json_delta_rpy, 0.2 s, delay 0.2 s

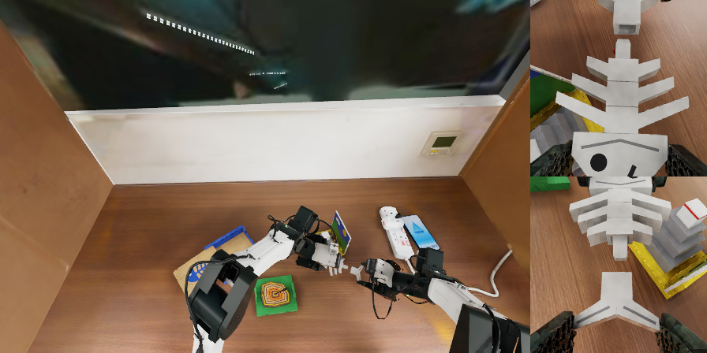R 280 -216 90, 46 68 -57, 89 -35 31, 47. L 326 -97 101, 3 -64 -77, -87 35 -33, 51. Camera -49 68 882, 69 2 -72, 0 -100 -3

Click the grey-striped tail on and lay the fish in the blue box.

{"right": {"position": {"x": -0.2, "y": 0.4, "z": -0.4}, "grip": 0.41}, "left": {"position": {"x": -0.3, "y": -0.3, "z": 0.3}, "rotation": {"roll": -0.1, "pitch": 0.1, "yaw": 0.0}, "grip": 0.46}}
